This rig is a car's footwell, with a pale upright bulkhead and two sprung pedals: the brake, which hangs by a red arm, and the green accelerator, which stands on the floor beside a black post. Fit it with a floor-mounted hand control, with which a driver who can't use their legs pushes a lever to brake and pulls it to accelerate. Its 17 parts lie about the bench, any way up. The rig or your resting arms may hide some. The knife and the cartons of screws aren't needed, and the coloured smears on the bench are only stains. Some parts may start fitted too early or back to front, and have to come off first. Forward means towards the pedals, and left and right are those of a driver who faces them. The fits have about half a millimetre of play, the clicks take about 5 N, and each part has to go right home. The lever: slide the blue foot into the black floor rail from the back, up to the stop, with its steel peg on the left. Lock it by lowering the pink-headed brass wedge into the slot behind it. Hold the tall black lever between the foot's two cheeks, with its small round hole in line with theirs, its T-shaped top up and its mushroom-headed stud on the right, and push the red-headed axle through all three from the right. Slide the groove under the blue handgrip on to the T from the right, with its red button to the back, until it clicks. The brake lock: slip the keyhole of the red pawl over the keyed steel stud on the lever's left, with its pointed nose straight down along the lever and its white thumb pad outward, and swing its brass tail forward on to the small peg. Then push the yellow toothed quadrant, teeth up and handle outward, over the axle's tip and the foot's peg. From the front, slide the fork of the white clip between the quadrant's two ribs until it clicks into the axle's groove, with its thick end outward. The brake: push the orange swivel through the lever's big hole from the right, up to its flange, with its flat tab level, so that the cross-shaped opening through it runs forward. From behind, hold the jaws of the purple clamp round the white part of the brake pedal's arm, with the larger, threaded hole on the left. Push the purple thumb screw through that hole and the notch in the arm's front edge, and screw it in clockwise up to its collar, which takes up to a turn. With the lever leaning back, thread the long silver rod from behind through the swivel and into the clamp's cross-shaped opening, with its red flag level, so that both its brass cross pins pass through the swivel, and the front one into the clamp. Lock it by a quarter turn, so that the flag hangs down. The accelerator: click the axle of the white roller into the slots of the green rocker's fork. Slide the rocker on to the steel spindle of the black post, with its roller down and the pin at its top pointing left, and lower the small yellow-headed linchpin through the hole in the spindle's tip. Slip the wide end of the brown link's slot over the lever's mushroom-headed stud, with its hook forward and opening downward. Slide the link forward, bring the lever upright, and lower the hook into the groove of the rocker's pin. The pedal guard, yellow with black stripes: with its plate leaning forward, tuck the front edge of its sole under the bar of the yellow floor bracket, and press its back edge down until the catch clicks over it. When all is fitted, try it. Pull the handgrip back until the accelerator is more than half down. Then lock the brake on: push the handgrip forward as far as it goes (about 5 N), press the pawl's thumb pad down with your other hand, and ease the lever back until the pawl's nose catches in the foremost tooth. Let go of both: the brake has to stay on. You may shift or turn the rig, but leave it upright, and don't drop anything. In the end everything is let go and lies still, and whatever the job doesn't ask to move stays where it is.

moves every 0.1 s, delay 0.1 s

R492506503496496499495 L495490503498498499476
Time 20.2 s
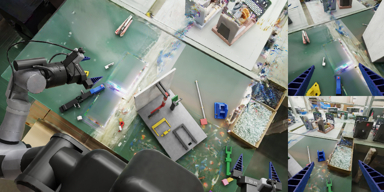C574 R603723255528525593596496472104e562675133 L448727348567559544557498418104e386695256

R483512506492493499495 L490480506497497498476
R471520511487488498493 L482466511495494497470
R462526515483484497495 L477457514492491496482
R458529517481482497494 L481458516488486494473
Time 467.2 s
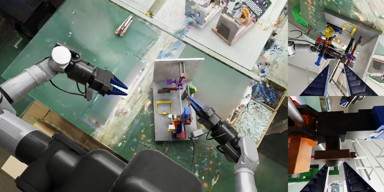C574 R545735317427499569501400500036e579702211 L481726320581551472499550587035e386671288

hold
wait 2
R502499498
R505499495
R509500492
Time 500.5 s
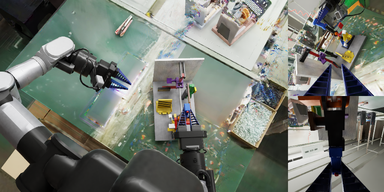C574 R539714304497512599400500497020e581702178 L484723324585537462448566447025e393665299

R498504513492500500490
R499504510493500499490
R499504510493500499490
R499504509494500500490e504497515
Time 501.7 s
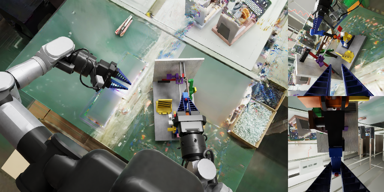C574 R539717313497532595400500497020e587697195 L484723324585537462448566447025e393665299

R500502501
R501502500
R501502500
R500502500
R500502500
R501502500
R501502500
R500502500
R500502500
R501502500
R501502500
R501502500
R500502500 L504501497504504499492
R500502500 L509503494508508498492
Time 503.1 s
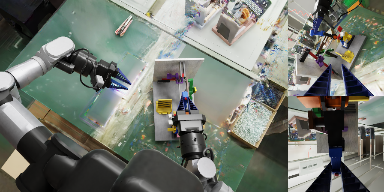C574 R538717313497532595400500497020e587697196 L485723324584537461447568449023e394666299

R501502500 L517504490512513497489
R501502500 L521506487516517496493
R500502500 L524506486518519495493
L525506485518519495500
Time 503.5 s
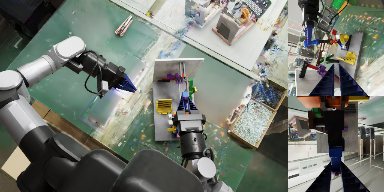C574 R538717313497532595400500497020e587697196 L492726318576543452442579479010e399671303

R501502500 L526506485518520495490
R501502500 L525506484518520496493
L525506485518520496500
L525506485518520495500
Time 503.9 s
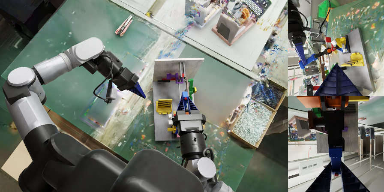C574 R538717313497532595400500497020e587697196 L502730312564553444447583517000e408675307

L525506484518520495500
L524507484518520495500
L525507484518520495500
L525507485518520496500e526496511
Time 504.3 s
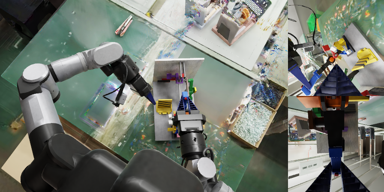C574 R538717313497532595400500497020e587697196 L512734306552564443464577553000e418676311

L524506485518520496500e526495511
L523506486518519496500
L520506487514516496500
L517505489511513497500
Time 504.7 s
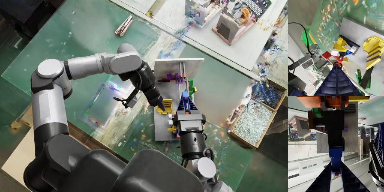C574 R539717314497532595400500497020e587697196 L522736300541574448486562577000e428676315

L513507490508509498500
L511507491506507498500
L508508492504505499500
L507507493503503499500
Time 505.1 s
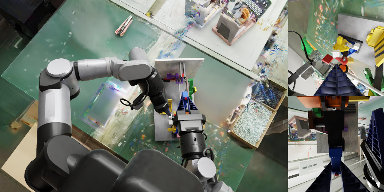C574 R539717314497532595400500497020e587697196 L526740297538578451496555584000e433677315

L503504496
hold
hold
hold
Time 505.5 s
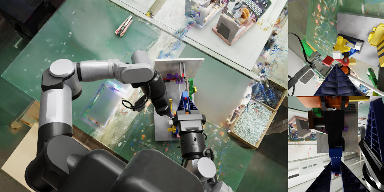C574 R539717314497532595400500497020e587697196 L527741296538579451497553584000e435678315

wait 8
L502503499
L504507497500500501500
L504508495
L505508495499501501500
L504508496
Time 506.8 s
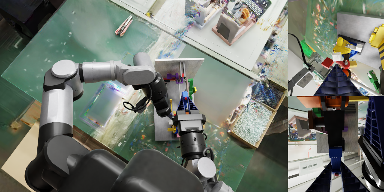C574 R539717314497532595400500497020e587697196 L529744294537579451497554584000e436679315

L503507496
L502505497
L501504497504500501500
L500504498508500501500
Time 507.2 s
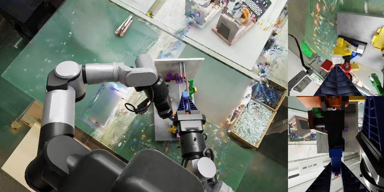C574 R539717314497532595400500497020e587697196 L529746293536580453496552585000e437680314

L500502497510501500500
L500502498510501500500
L500501497510501500500
L500501498510501501500
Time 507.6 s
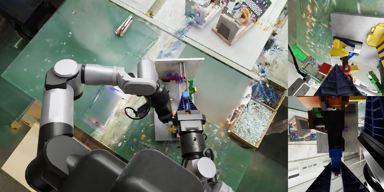C574 R539717314497532595400500497020e587697196 L529747293536587465496538592000e437678315

L500501498509501501500
L500500498508501500500
L499501498504500500500
L500502498
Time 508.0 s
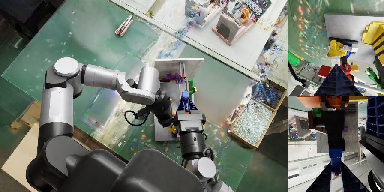C574 R539717314497532595400500497020e587697196 L529748292535590474496529596000e437676316

L500502500
hold
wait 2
R500500497501500500490 L500501499502500500500
R501499494503500500490 L500501498504500500500
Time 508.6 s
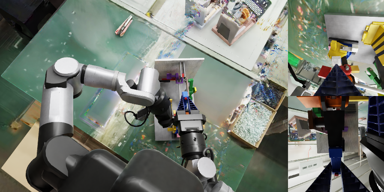C574 R539717313497532595400500497020e587697195 L529748293535590476495527596000e437676316

R501498493503500501490 L500500496504501500500
R501499493503500501490 L499501496503501501500
R500499494503500500490 L499501497503501501500
R501499494503501500490 L499501497503501500500
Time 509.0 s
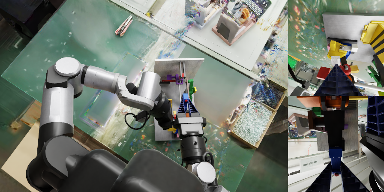C574 R539716311497527596400500496020e586699191 L530748292535592481496522597000e437676316

R501499494503501500490 L499501497503501500500
R500499495502500501490 L499500497503500501500
R500499495502500501490 L499501497
R500499494503500500490 L499501497502501501500
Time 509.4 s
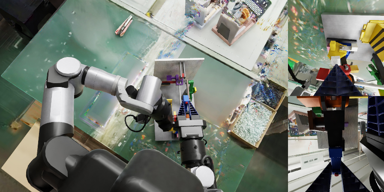C574 R539716309497523597400500497020e584700188 L530748291535592484496518598000e438676316

R500500495 L499501498503501500500
R501500495502500500490 L499501498
R501500495503500501490 L499501497502500501500
R501500495 L499501498503500501500
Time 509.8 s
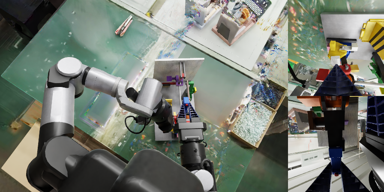C574 R539715307497519598400500497020e583701185 L530748291535593487496515599000e439676316

R500501497 L498501498
R499501498 L498502498
L499502499
L499502499
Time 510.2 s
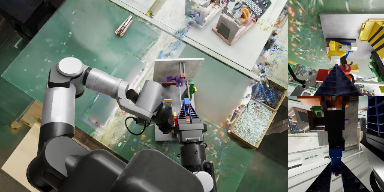C574 R539715306497518598400499497020e583701183 L530748291535593489496513599000e439676316

L498501498
L498501499
L498502499
L499502499
L499501499
L498501499
L498502499
L499502499
L499501499
R500501500500500500526 L498501499
R500501500500500500526 L498502499
R500499500500500500520 L498502499
R500496501 L498501499
R500496501 L498502499
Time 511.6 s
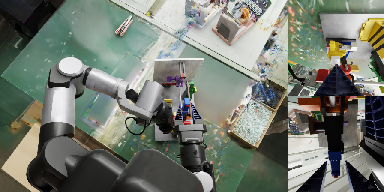C574 R539716306497520598400499497044e583701182 L530748291536593489496513599000e439676316

R500496501 L498502499
R500494495 L498502499
R501493488 L498502499
R501493485 L499494500
R501493485 L500487500
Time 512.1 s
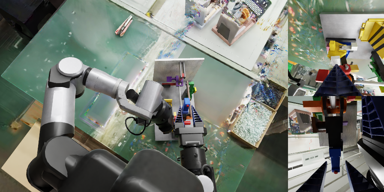C574 R539716302497520598400499497044e583700179 L529748290535593489496514599000e439675316

R501492485 L499483502
R501492485 L497483503
R501492485 L495484503
R501492485 L496484502
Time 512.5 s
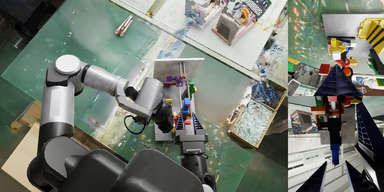C574 R540715295497520598400499497044e583697173 L528742291535593488496514599000e438672317

R500493492 L498490502
R500494499 L498491502501500499515
R500495501 L496490501501500500515
R501495501 L497490501500500500511
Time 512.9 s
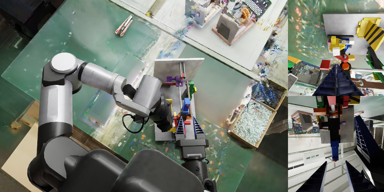C574 R539714292497520598400499497044e583696170 L527738291535593489496513599013e437670318

R501495502 L499493501
R500495502 L499494502500500500521
R500495502 L499494501501500500521
R500495502 L498494502501500500510
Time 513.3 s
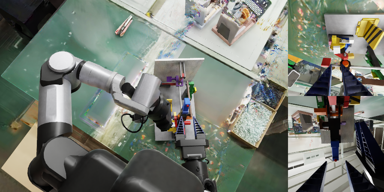C574 R540714292497520598400499497044e583696170 L527735291535593489496513599034e436669318

R500495502 L498494501
R500495501 L499494502
R500495501 L499494501
R500496501 L499496501
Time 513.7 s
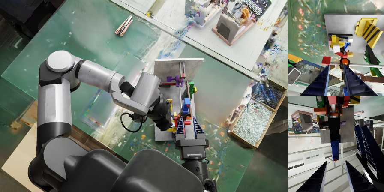C574 R539714292497520598400499497044e583696170 L526734292535593489496513599034e436668318

R500496501 L499498501
R500496501
R501498501
R501498501
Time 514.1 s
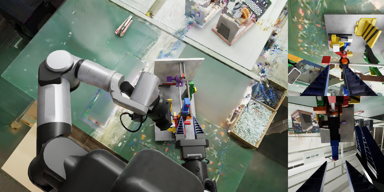C574 R539713293497519598400499497044e583696170 L526733292535593489496513599034e436667318

R500498501
hold
hold
hold
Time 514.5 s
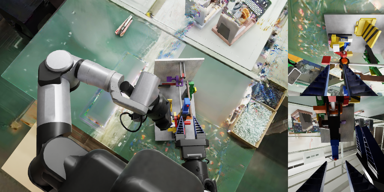C574 R539713293497519598400499497044e583696170 L526733292535593489496513599034e436667318

hold
hold
hold
hold
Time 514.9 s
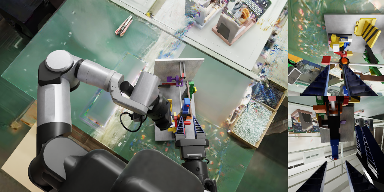C574 R539713293497519598400499497044e583696170 L526733292535593489496513599034e436667318

hold
hold
hold
hold
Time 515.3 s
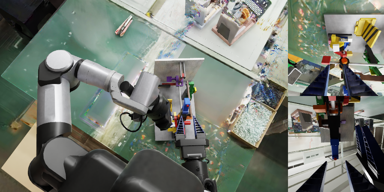C574 R539713293497519598400499497044e583696170 L526733292535593489496513599034e436667318

done
